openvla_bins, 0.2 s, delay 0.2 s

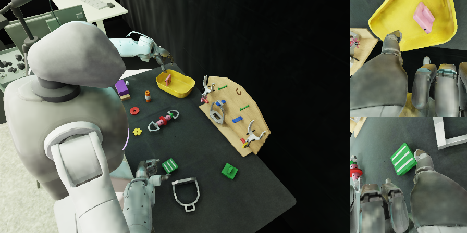R -53 234 929, 77 -21 60, 57 63 -52, 78, tips -60 -52 201, -59 -145 201, -27 -79 96, -7 -82 91, 12 -87 82. L -52 -310 1273, 18 69 70, 42 -70 58, 72, tips -60 54 197, -60 140 198, -26 79 97, -7 82 92, 11 86 82. Camera 926, 0 -63 -78

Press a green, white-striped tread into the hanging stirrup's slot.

130 132 135 128 128 128 215 128 128 128 128 128 128 128 128 128 128 128 128 128 128 128 128 128 128 128 128 128 200 128 128 128 128 128 128 128 128 128 128 128 128 128 128 128
